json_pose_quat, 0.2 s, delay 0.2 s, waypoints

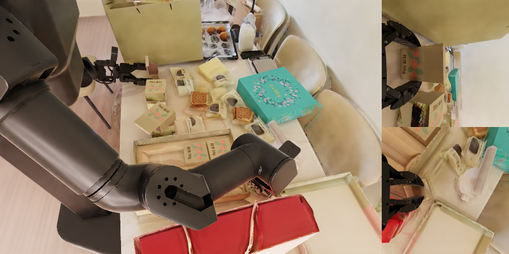R 537 -238 52, 26 16 -95, 54 -84 0, 28. L 187 418 48, 97 2 -25, 2 -100 0, 86. Camera 243 -513 838, 9 59 -80, 99 -15 0
{"right": {"position": [0.537, -0.238, 0.052], "rotation": [0.042, -0.947, -0.280, -0.150], "gripper": 0.028}, "left": {"position": [0.187, 0.418, 0.048], "rotation": [0.005, -0.790, -0.007, -0.613], "gripper": 0.086}}

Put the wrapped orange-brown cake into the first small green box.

{"right": {"position": [0.539, -0.237, 0.045], "gripper": 0.027}, "left": {"position": [0.188, 0.417, 0.048], "rotation": [0.006, -0.790, -0.007, -0.613], "gripper": 0.080}}
